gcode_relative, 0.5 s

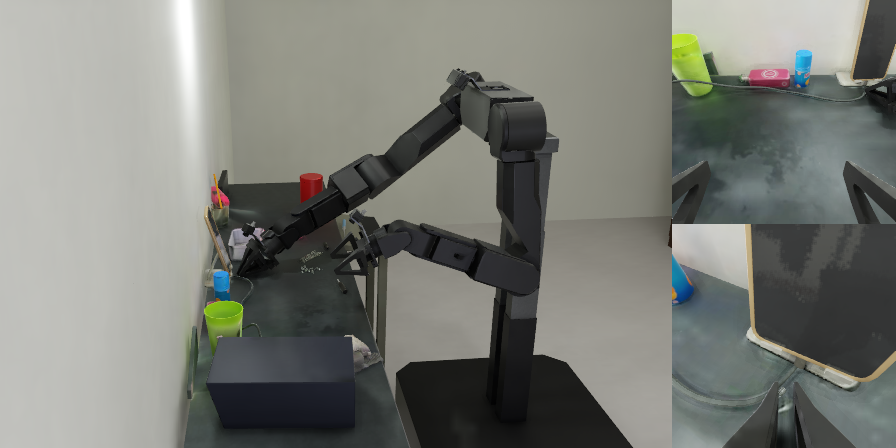R 681 14 12, 74 39 -55, 48 -88 1, 11. L 438 234 128, 92 2 -39, 1 -100 -2, 99. Camera 586 1792 799, -9 -94 -34, -100 9 0

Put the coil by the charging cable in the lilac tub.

T1 G91 G1 X-0.1 Y-0.3 Z0.3 A0.0 B0.0 C0.0 S10.7
